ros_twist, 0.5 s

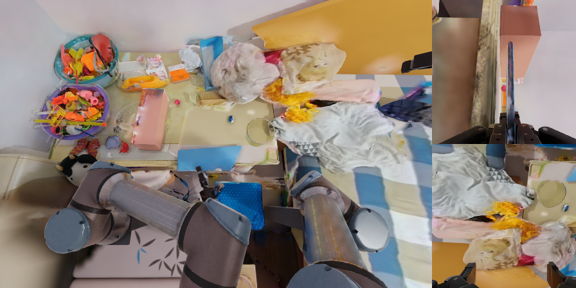R 375 -470 626, 51 0 -86, -3 100 -3, 87. L 243 97 23, 93 36 0, 0 0 100, 10. Camera 73 16 942, 32 -1 -95, 0 -100 1

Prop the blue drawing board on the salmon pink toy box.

right_twist: {linear: {x: 0.000, y: 0.000, z: 0.000}, angular: {x: 0.00, y: 0.00, z: 0.00}}
right_gripper: {position: 0.087}
left_twist: {linear: {x: 0.042, y: 0.058, z: 0.025}, angular: {x: 0.16, y: -0.01, z: -0.05}}
left_gripper: {position: 0.000}
